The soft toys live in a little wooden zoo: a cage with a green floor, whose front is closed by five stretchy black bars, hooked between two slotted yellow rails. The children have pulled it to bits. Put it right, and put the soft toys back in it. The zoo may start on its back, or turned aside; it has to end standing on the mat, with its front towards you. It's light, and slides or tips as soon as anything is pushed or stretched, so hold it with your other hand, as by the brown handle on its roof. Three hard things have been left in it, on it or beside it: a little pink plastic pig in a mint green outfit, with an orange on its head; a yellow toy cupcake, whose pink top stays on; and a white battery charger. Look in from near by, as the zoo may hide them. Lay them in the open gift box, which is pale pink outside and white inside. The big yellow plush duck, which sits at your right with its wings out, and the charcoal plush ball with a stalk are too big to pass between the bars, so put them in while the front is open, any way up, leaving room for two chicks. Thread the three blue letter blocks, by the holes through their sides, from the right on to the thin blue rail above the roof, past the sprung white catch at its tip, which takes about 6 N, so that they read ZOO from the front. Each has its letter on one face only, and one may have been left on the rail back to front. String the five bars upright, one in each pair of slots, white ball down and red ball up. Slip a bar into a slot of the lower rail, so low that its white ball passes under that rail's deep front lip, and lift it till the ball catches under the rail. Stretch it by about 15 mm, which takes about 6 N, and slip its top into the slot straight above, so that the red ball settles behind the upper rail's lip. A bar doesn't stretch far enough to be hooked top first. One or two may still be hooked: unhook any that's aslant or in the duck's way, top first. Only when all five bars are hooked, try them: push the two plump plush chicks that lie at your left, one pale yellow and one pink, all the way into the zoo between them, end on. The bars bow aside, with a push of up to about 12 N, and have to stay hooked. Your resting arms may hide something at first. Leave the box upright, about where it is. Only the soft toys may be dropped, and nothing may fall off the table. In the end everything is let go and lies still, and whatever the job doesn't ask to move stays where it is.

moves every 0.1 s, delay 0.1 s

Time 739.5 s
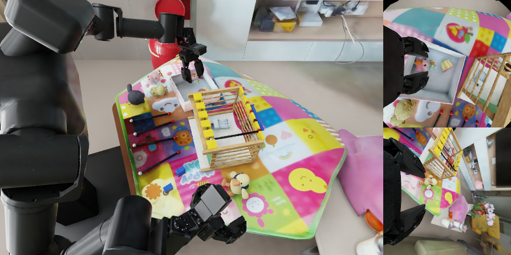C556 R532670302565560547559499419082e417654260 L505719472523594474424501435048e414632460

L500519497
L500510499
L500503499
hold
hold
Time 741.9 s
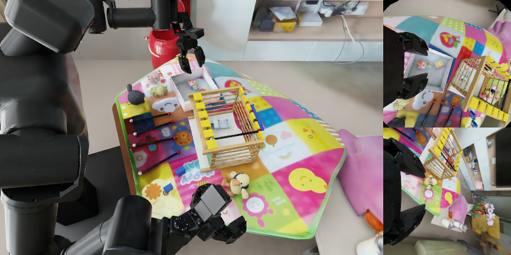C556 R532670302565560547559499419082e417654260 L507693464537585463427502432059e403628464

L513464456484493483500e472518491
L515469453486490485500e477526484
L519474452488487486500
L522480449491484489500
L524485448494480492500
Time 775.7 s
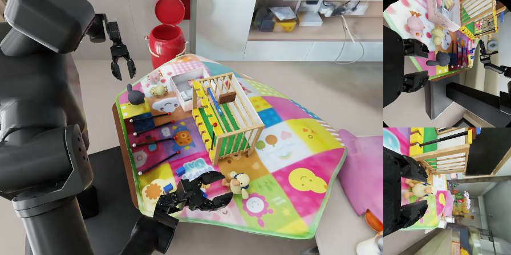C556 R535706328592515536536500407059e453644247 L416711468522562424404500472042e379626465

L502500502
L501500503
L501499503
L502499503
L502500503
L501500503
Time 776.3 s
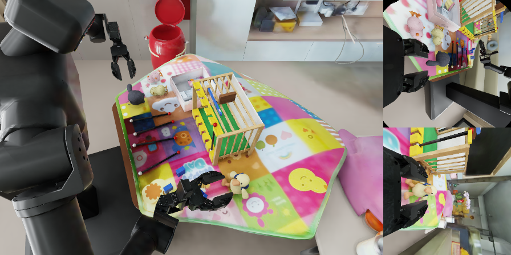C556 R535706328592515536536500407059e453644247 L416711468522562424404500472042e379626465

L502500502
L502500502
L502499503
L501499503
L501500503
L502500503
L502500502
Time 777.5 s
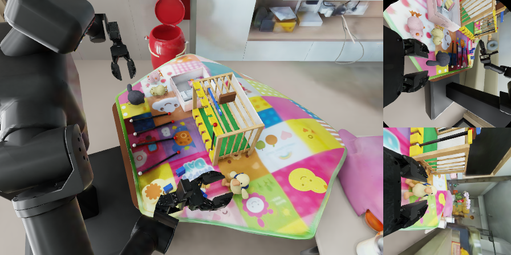C556 R535706328592515536536500407059e453644247 L416711468522562424404500472042e379626465

L502500502
R505502502 L505504498
R510504505 L508509494
R520506510 L510514487
R527508512 L510517481
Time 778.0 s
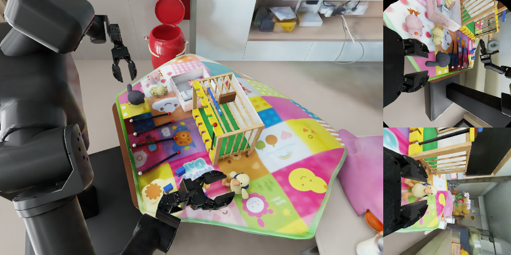C556 R539708331592516537537500407059e454646250 L419715465522562425404500472042e379627464

R530506511 L507515482
R528504510 L505512486
R522502507 L503506494499498500460
R517502505 L501502499499498500460
R508502502500501500460 L501501503500498500466
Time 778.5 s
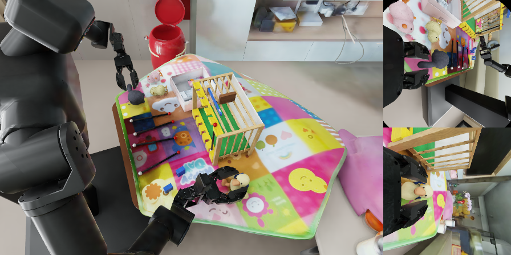C556 R551711335592515536537500407059e457649256 L421719458523561424404500472024e379628464

R503500501500501500460 L501501503501498500476
R500500501500500500460 L502501503501498501476
R500500501500500500460 L501500503500499501476
R500500501500500500461 L501500503
R500500501500500500461 L502501503
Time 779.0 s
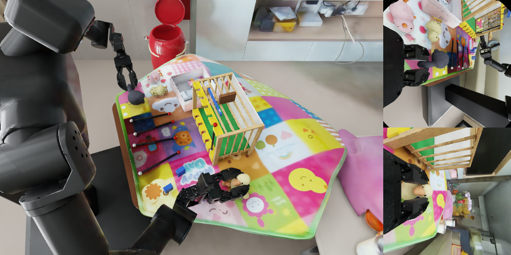C556 R552711335592515536536500407040e458650258 L420720458522561424404500472024e379628464

L502500503
L502500503
L502500503
L502500503
L502500503
L502500503
L502500503
L502500503
L502500503
L501500502
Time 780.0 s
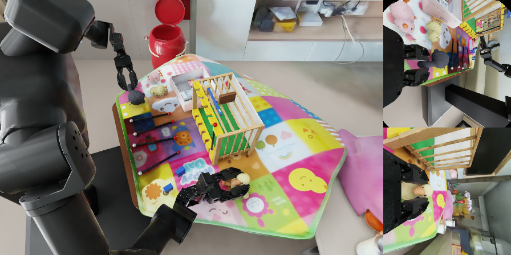C556 R552711336592515536536500407040e458650257 L421720458523561424404500471023e379627464

hold
hold
R499495499 L500494503
R498490499 L499487504
R493478498 L503477500500497499490
R487470498 L507471494499495499490
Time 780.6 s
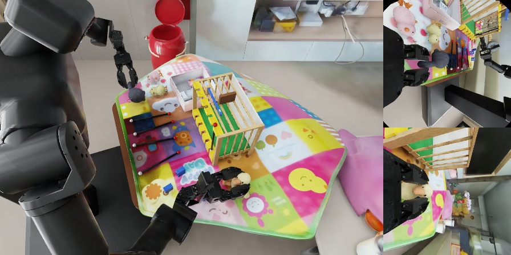C556 R551706335592515535536499407040e458647254 L423714459526561425405501468023e377621466

R472469497 L520479476497490498490
R459472496 L534490460495483497490
R449478494 L537495449493482497490
R447478494e481482475 L537496450494482497490
R453482495e482485480 L539495450494481496490
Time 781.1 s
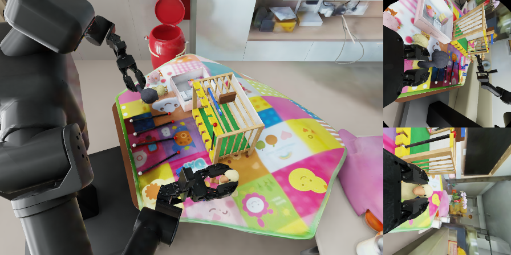C556 R532691331592514536536499407040e456638242 L441708443552554433419504441023e371607471

R461484494 L540495449494481495490
R474489496 L540495449494481495490
R482495498 L541495449493481496490
R491498499 L541495449493481496490
R496500500 L542494449494480495490
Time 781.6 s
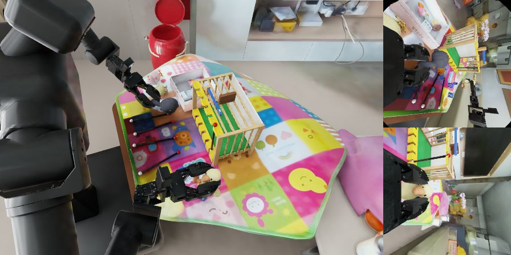C556 R520686329592515536536500407039e451633236 L464706420578543454448504415023e371613468

R498501500 L543494449494481495490e495546478
R498501499 L543494450494482495490e495553470
R498501499 L545495464495487496490
L545496472497493498490
L549496484499496498490
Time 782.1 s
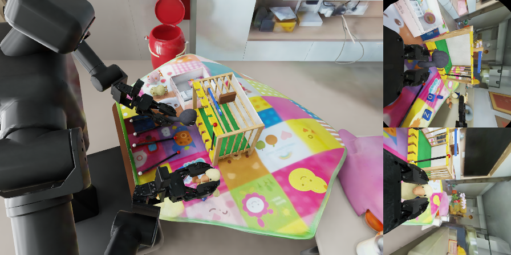C556 R520686329592515536536500407039e451633236 L486706399590536474473500404023e373633457

L549496485
L549498488
L549497488
L549497487
L549497487e528523476
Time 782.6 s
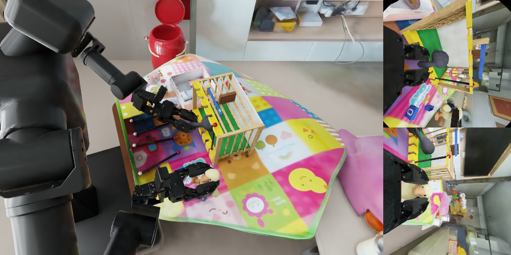C556 R520686329592515536536500407039e451633236 L510706392590535475473500404023e385646448

L549497487e530521475
L549497488
L541502490
L533506491
L520512494
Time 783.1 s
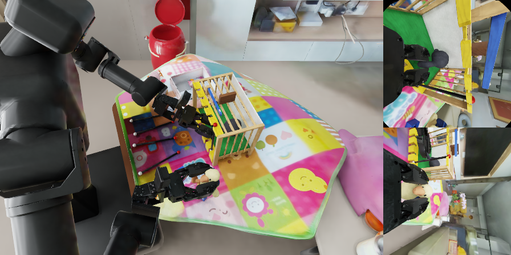C556 R520686329592515536536500407039e451633236 L531707387591534475474500404023e399654438

L512511496
L505507498
L503502499
L502499500
L502498500
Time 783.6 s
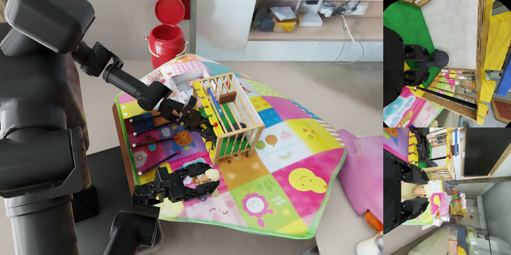C556 R520686329592515536536500407039e451633236 L534711386591534475474499404023e403656435

L501498500
L501498500
L501498500
L501498500
L501498500
L501498500
L501499500
hold
L501499500500500500514
L501499500500500500513
L501499500500500500511
L500501499500500500505
L499502499
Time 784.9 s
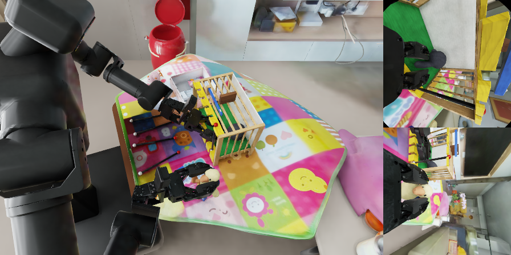C556 R520686329592515536536500407039e451633236 L534710386591534475473500404035e403656435

L499502499
L499503500
L499503500
L499503499
L499502499
L493501500
L487501501
R497500506 L471501505
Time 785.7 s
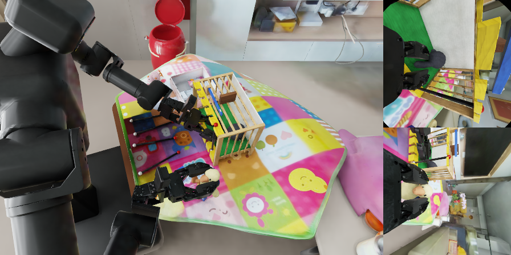C556 R520686329592515536536500407039e451634237 L533709386591533475473500404035e400654437

R494500512 L459500507500501501500
R487501528500499500490 L447499509
R483500540500498500490 L441497511
R478500551501497500490 L446492521500495500500e452481517
R477500556 L454487532500490500500e455480513
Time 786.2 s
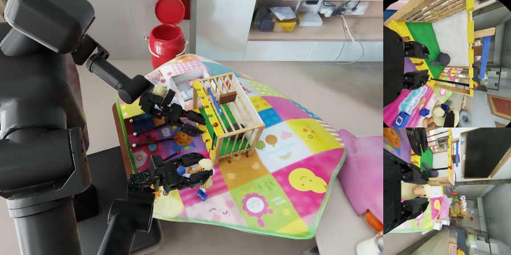C556 R512687344591515538539499408039e447642244 L509705393592533477475501403035e383647447

R479502560501498500490e479536539 L461481540500486499500
R482502561e478533542 L465479544500483498500
R487503558500499500490 L467477544500483498500
R489502561500497500490 L469477543499484499500
R491501562 L475473545499483499500
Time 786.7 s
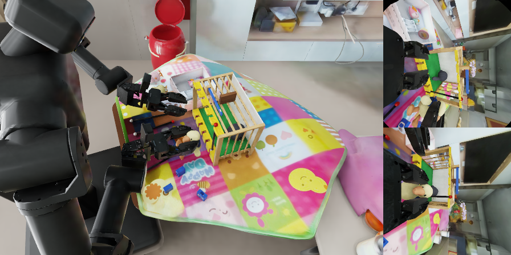C556 R503688376590515542542500409039e440657266 L492692416596528505505501400035e367636453

R491501563500498499490e488518555 L479471546500483499500e481477508
R502501555e494512549 L485472540500485498500e485481506
R513504545500499500490 L488476536500487499500
R531502532 L492484523500492500500
R541501524 L495490514500495500500
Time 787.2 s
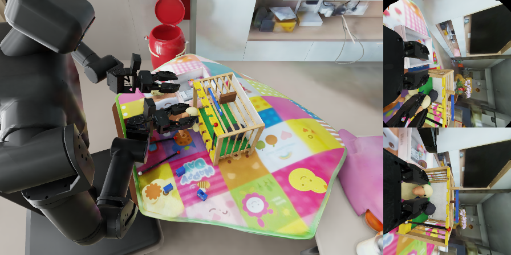C556 R505688402588514545545501411039e440664288 L486678436592525529529500404035e361626458

R547500519 L496498506
R546500520 L498501502
R545500520 L498502500
R545500520e530492526 L499502500
R538504517e528491524 L499502500
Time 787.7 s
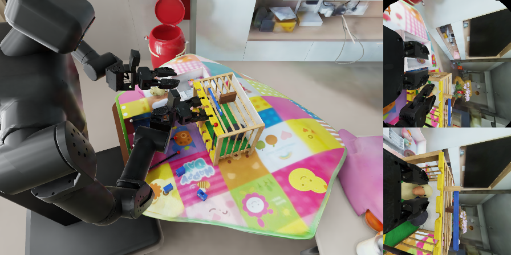C556 R527690412589515544544501410039e449662301 L485677437592525530531500405035e361624459

R531507514 L499502501
R518512510 L499502501
R512513505 L499502500
R506508502e509496506 L499502500
R503502501e509497501 L499502500
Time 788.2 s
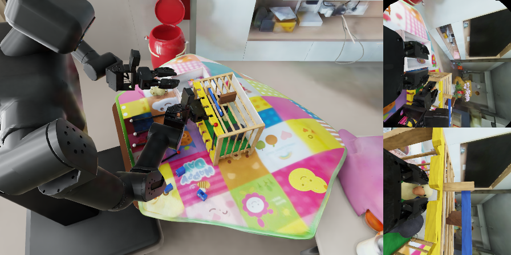C556 R536695416589514544544501410039e456659309 L485677437592525531532500405035e361624459

R502497502 L499502500
L499502500
L499502500
L499502500
hold
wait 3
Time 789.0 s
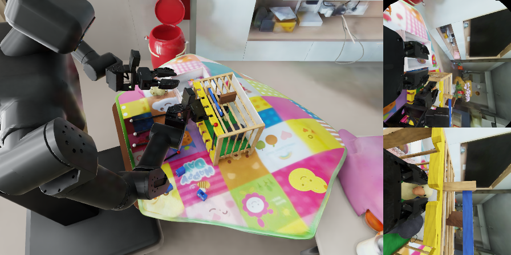C556 R536694417589514544544500410039e458659310 L485677437592526531532500405035e361624459

hold
R500500500500500500514
R500500500500500500513
R500500500500500500511
R500500500500500500505
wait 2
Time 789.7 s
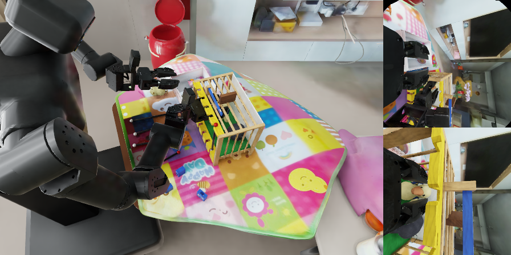C556 R536694417589514544544500410051e457659309 L485677437592526531532500405035e361624459

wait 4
R493500497
R487499493
R470499486
R457497480e491507469
R444497477e486507464
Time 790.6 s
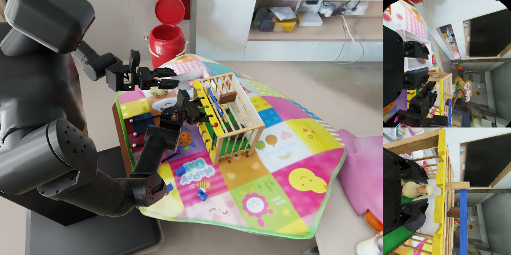C556 R527693411589513543543500410051e455661301 L485677437592526531532500405035e361625459

R439495476
R441500469499498503487 L504500493
R447504463498497505487 L508500486
R459509453497496507489 L517498472
R466513447495496510495 L525498462
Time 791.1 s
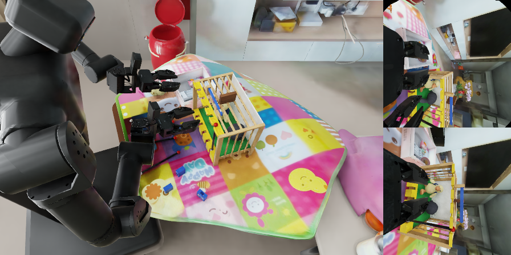C556 R501694392587520546547499412039e448660279 L488679432591527531532502405035e362630455

R471516442494496511500e486483440 L522496467
R470514444495496510500e484478442 L516495478
R471516442494496510500 L508497490e501512489
R471515443494496511500 L503498497e498505494
R472514443494496511500
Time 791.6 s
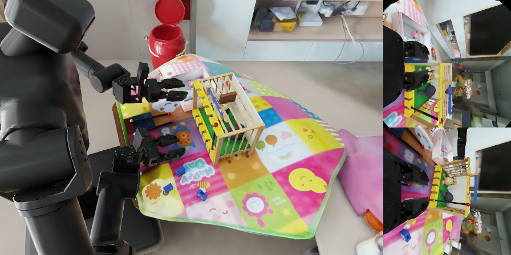C556 R487703362578541548553498415039e444648251 L494678422591526531532501405035e365641447

R470514444494496510500 L501498500
R471515444494496510500e497458461 L501498500
R470517444494496511500e499457465
R474515447495497510500
R476513452495497508500
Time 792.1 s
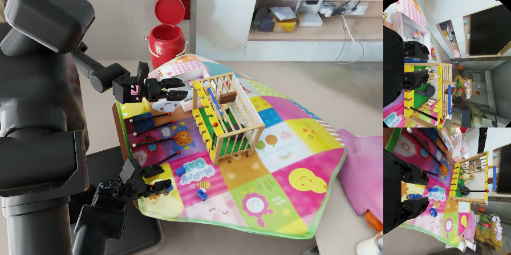C556 R474711333566559548559499419039e446629232 L494678422592526531532500405035e364641447

R482509467496497506500
R487506480498498504500
R494502492
R496502497
hold
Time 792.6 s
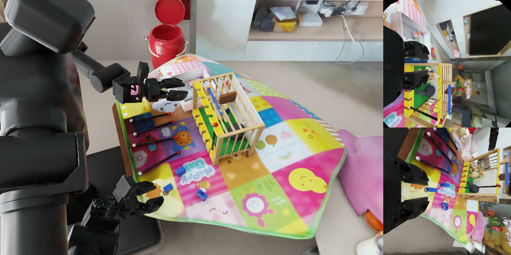C556 R469714323561564547561500421039e447621228 L494678422592526531532500405035e365641447

hold
R501504503500501501500 L506502501
R504508506500502501500 L513503503
R510514511500503500500 L523506508
R515519515500504499500 L529507510
R518519515500503499500 L525505510
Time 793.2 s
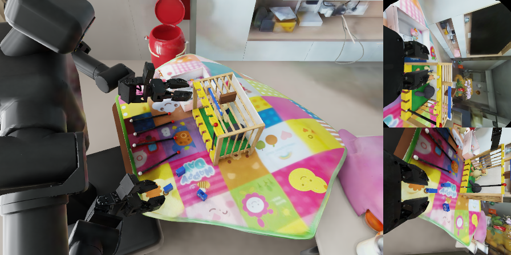C556 R471719327562565544558500418039e446626230 L502680424592526530531500405035e368644446

R519518513 L520503507
R516514509 L511502504500500499464
R513510507 L504500502500500499464
R507505503500501500461 L500500501500500500474
R504501501500501499461 L500500500500500500488
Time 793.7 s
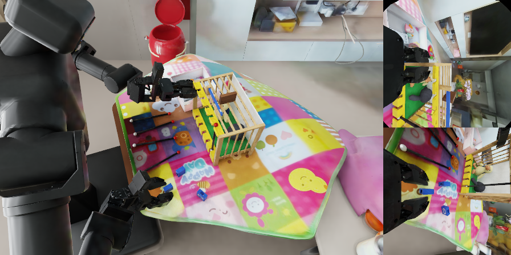C556 R477726331563564544557500418030e445633234 L507681426592525530531500405012e372647444

R502500500500500499470 L500500500500500500488
R501500500500500500482 L500500500500500500488
R500500500500500500482
R501500500500500500482
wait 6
R500493500
R500486500
R501470501
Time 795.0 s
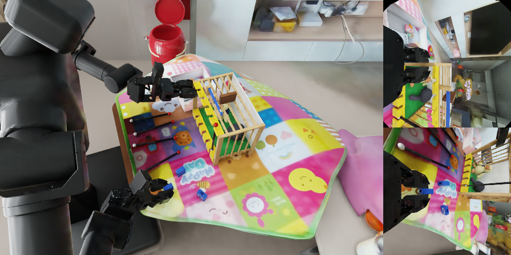C556 R478723331563564543557500417018e447630233 L507681426592525530531500405012e372647444

R502458502500498500490
R512449509501489500490
R522446514501482500490
R535443517501478498490
R537444520501475498490
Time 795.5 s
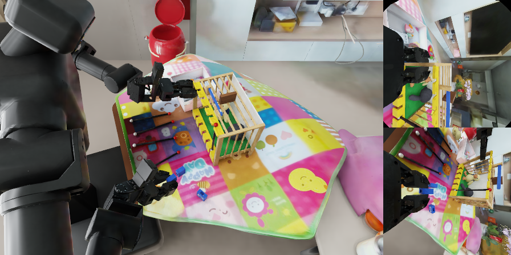C556 R485700335550566556574501433018e458611228 L507681426592525530531500405012e372647444

R540444519501474498490
R540445518501474497490
R542445518501474496490
R542447517501475497490
R538459514501481497490
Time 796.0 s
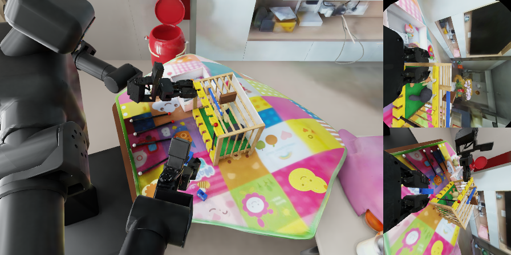C556 R501675344516565574597503476018e467591227 L507681426592525530531500405012e372647444

R532471513501486497490
R524478513500488498490
R525477513500488498490
R525479516501488498490
R527482518501488499490
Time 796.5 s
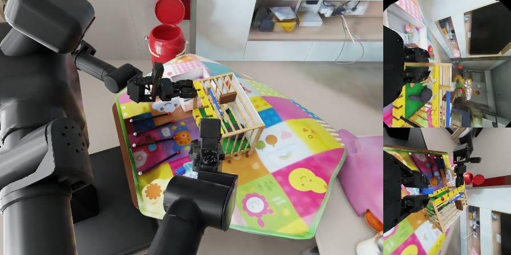C556 R513663350498565576600500502018e473602233 L507681426592525530531500405012e372647444

R525484518501488499490e521544528
R525484519501489499490e522536531
R526487526501487500490
R530490532501484500490
R521504531501490500490
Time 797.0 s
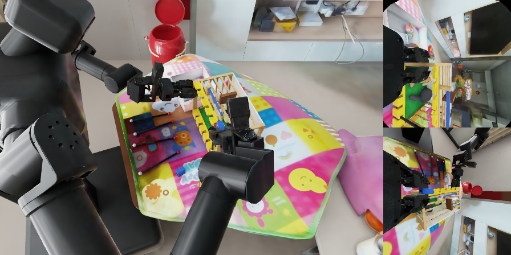C556 R525657362478564573596500529018e484618247 L507681426592525530531500405012e372647444

R512516526500496500490
R502519518
R500514514
R501508506
R500503503
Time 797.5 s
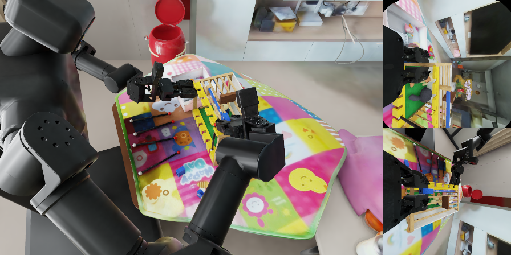C556 R528663371475564572595501532018e490623259 L507681426592525530531500405012e372647444

hold
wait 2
R498502503
R496503504
R495503506
R495503508
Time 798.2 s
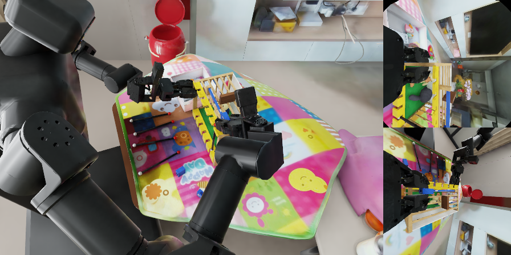C556 R527663372476564573595500532018e490624260 L507681426592525530531500405012e372647444

R496502509
R497500508
R498499504
R499500502
hold
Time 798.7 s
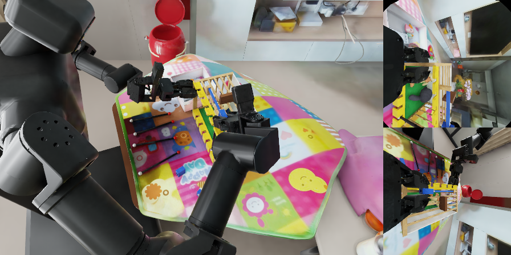C556 R526664375475564572595500532018e491625262 L507681426592525530531500405012e372647444

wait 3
R498500504
R497500507
R496500511
R495501513
R494501515
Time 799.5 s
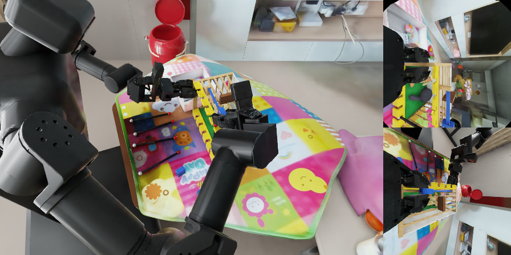C556 R525664379475564573595500532018e492626265 L507681426592525530531500405012e372647444

R494501514
R494501513
R494501513
R495501512
R495501510
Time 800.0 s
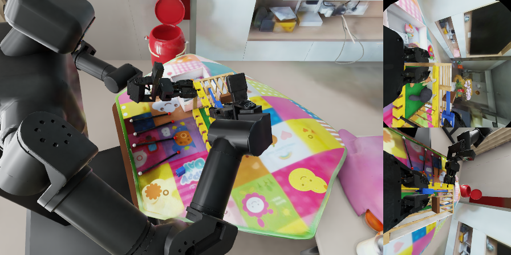C556 R522664386475564573595500532018e493627269 L507681426592525530531500405012e372647444

R497501505
R499500502
hold
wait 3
R499500500500500500514
R499500500500500500510
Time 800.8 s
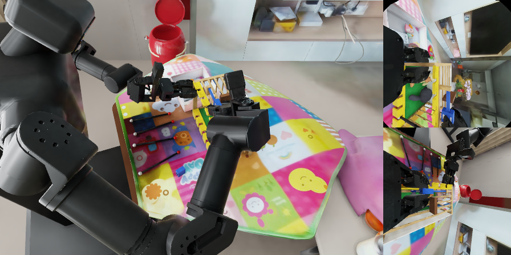C556 R522664387475564572595500532018e494627271 L507681426592525530531500405012e372647444

R499500500500500500509
hold
hold
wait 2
R502496495
R503491491
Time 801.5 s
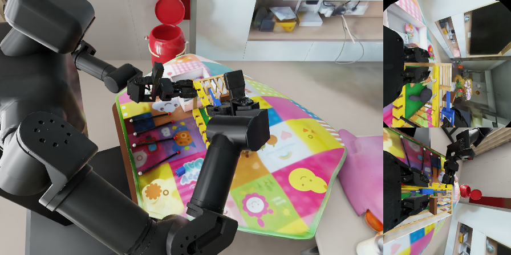C556 R521663387475564572595500532027e493626269 L507681426592525530531500405012e372647444

R507479481
R508469474501501499500
R494477468501510498510
R474491465500517499510
R466507472499515500508
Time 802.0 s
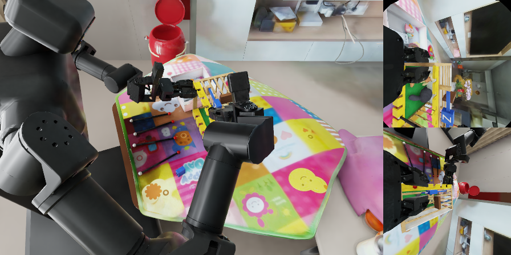C556 R519655373486564575598500518034e488624258 L507681426592525530531500405012e372647444

R474512482500512500500e470516478
R477514485500511501500e470519484
R477514485500512500500
R480518487501512500500
R482523489500512501500
